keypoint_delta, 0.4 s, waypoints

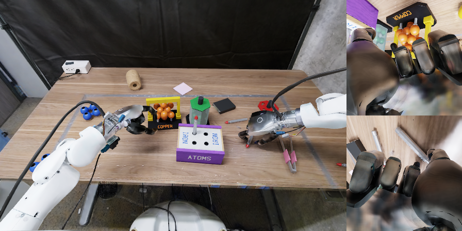R 309 609 427, 10 98 16, 84 0 -54, 24, tips -21 -143 240, -20 -178 240, -3 -138 146, 20 -138 142, 36 -148 131. L -74 516 438, 64 75 16, -8 -14 99, 38, tips -32 143 230, -32 189 231, -6 148 137, 11 154 131, 27 162 117. Camera 631, -1 73 68, 100 1 0

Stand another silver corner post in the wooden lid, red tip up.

R497511505497501501505500496t500499500i500501500m500500500 L500500500500499504500501496t500500500i500499500m500500500r500500500
